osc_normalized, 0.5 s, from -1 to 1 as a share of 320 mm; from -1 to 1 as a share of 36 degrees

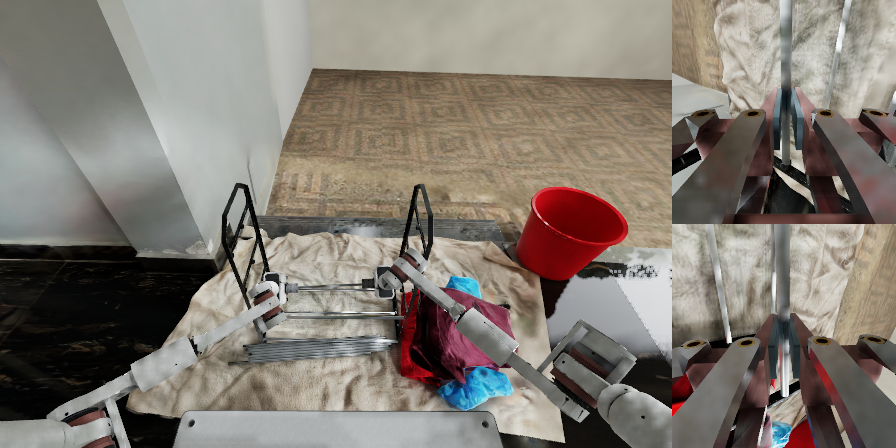R 699 -126 172, 54 -2 -84, 84 6 54, 8. L 675 163 179, 56 -2 -83, -83 -5 -56, 8. Base. Camera 113 1 1029, 71 0 -71, 0 -100 0

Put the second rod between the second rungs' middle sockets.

[0.000, 0.000, 0.000, 0.000, 0.000, 0.000, 0.85, 0.000, 0.000, 0.000, 0.000, 0.000, 0.000, 1.00, 0.000, 0.000, 0.000]
